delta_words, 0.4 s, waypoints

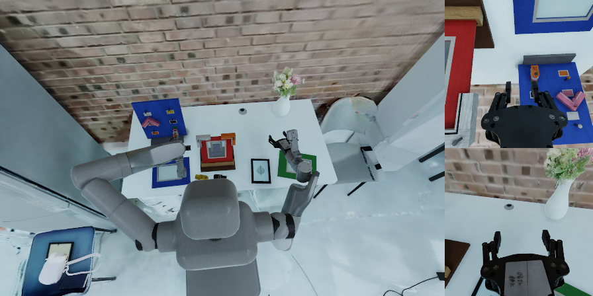R 271 1000 607, -28 28 92, 96 -1 29, 70. L -215 1033 555, -6 87 48, -99 -2 -10, 35. Camera 1220, -1 88 47, 100 1 0

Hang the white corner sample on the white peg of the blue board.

L right 50 up 40 near 30 ccw 1 tipright 1 close 1
